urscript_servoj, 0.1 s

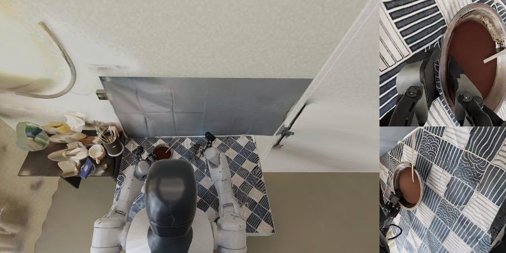R joints -57 -76 76 -92 -40 37 61, 567 -138 184, 62 38 -68, -21 -76 -62, 120. L joints 66 -79 -72 -75 31 21 -26, 571 169 53, 75 -24 -62, 25 -76 60, 8. Camera -105 -49 1424, 56 -3 -82, -1 -100 3
servoj([-0.9941, -1.3246, 1.3308, -1.6100, -0.6935, 0.6475, 1.0692]) # right
rq_move(1) # right
servoj([1.1598, -1.3751, -1.2534, -1.3098, 0.5346, 0.3708, -0.4587]) # left
rq_move(239) # left

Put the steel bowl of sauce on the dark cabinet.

rq_move(0) # right
servoj([1.1667, -1.3589, -1.2582, -1.3746, 0.5352, 0.4085, -0.4855]) # left
rq_move(255) # left
